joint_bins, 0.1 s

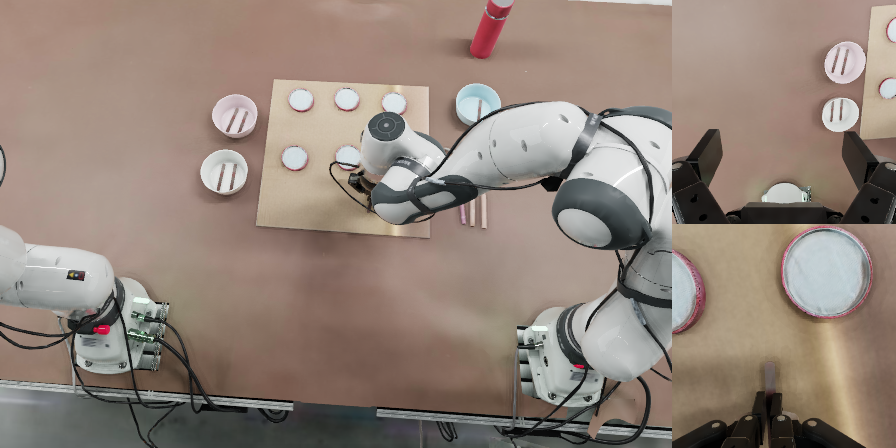R joints 44 26 10 -124 -7 150 71, 320 -68 28, -1 -1 -100, -20 -98 1, 7. L joints -2 -2 -1 -91 -1 89 1, 539 501 478, -2 -3 -100, -7 -100 3, 87. Camera -150 0 1206, 31 2 -95, 7 -100 1

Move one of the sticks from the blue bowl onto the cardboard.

128 129 128 128 127 129 128 0 128 128 128 128 128 128 128 255
